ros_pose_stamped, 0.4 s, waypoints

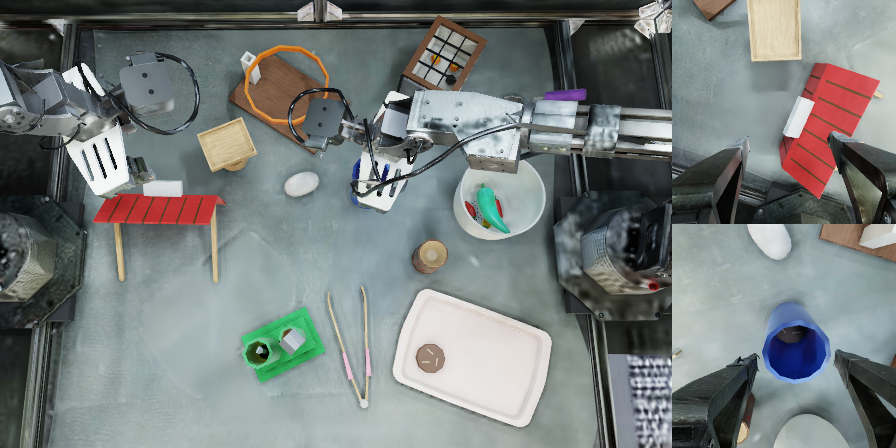R 110 -77 120, 6 18 -98, 95 -30 0, 57. L 119 238 181, 10 -24 -97, -92 -38 0, 64. Camera -122 -7 845, 21 -2 -98, -1 -100 2
right_pose: {position: {x: 0.1102, y: -0.0773, z: 0.1198}, orientation: {x: -0.804, y: -0.588, z: -0.077, w: 0.054}}
right_gripper: {position: 0.0570}
left_pose: {position: {x: 0.1187, y: 0.2383, z: 0.1811}, orientation: {x: 0.824, y: -0.551, z: 0.108, w: 0.073}}
left_gripper: {position: 0.0643}

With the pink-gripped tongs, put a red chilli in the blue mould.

right_pose: {position: {x: 0.0378, y: -0.0694, z: 0.1452}, orientation: {x: -0.860, y: -0.474, z: -0.182, w: 0.054}}
right_gripper: {position: 0.0584}
left_pose: {position: {x: 0.1187, y: 0.2384, z: 0.1810}, orientation: {x: 0.824, y: -0.551, z: 0.108, w: 0.073}}
left_gripper: {position: 0.0654}
